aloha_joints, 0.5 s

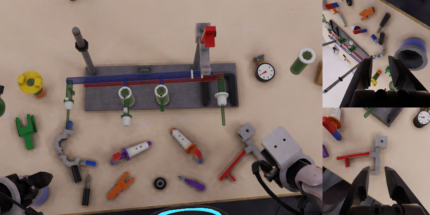R joints -2 -62 -20 -42 65 81 8, 217 -196 55, 46 29 -84, 56 -83 2, 31. L joints 6 68 32 2 6 -76 -71, 193 245 103, 36 -45 -82, -34 75 -57, 31. Camera 82 29 927, 28 -2 -96, -6 -100 0
[0.099, 1.191, 0.566, 0.029, 0.097, -1.330, -1.239, 0.38, -0.032, -1.088, -0.341, -0.738, 1.129, 1.408, 0.148, 0.37]

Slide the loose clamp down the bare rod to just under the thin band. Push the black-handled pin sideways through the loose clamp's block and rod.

[0.027, 1.212, 0.359, -0.497, 0.373, -1.238, -1.333, 0.37, -0.005, -1.142, -0.320, -0.715, 1.209, 1.333, 0.090, 0.37]
